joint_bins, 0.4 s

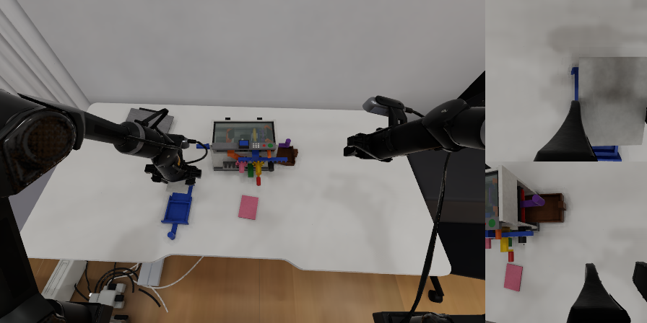R joints -5 98 -51 40 29 -39, 369 -270 205, 38 26 -89, 3 -96 -27, 39. L joints -21 121 -58 21 22 -41, 347 194 75, 16 7 -98, -4 -100 -8, 61. Camera 22 -2 684, 54 2 -84, 3 -100 0

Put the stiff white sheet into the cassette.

128 128 128 128 128 128 97 131 138 128 138 118 120 144
